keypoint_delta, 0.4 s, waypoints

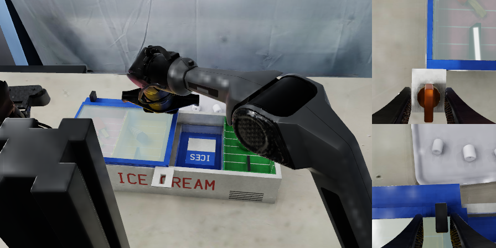R -50 485 602, 6 83 56, 100 0 -9, 25. L -273 471 432, 4 95 32, 99 -1 -11, 32. Camera 592, 0 66 75, 100 0 0

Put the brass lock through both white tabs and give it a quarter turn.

R503494503506497503497497503 L500500500496500501505500500
